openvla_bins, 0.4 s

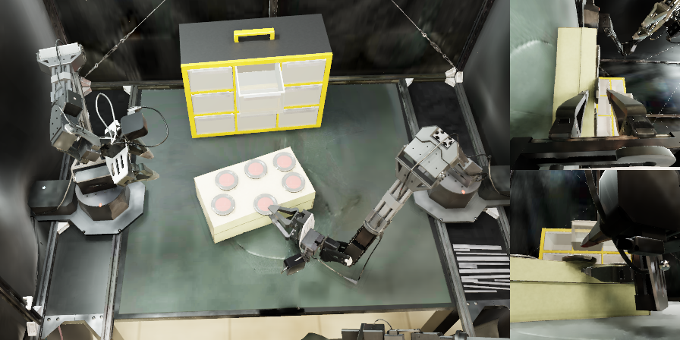R 44 107 1334, -84 -44 32, -4 -54 -84, 43. L -236 -10 1210, 67 26 69, -27 -79 55, 61. Camera 1264, 0 -56 -83

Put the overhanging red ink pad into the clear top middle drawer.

129 125 129 129 127 128 0 128 128 128 128 128 128 255
